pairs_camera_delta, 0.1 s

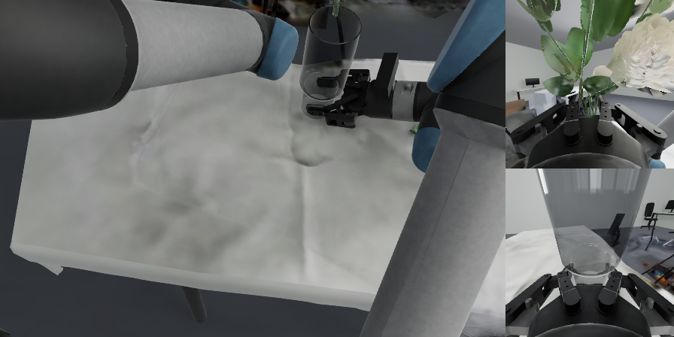R 133 -149 980, -89 -12 44, 35 -80 49, 66. L 107 -365 609, 91 -40 12, 41 80 -44, 34. Camera 797, 0 -52 -85

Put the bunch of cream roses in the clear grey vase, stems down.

R: grip=-40 | L: position x=+9 y=+56 z=+111 rotation rx=+0.0 ry=-0.1 rz=+0.0 grip=-34
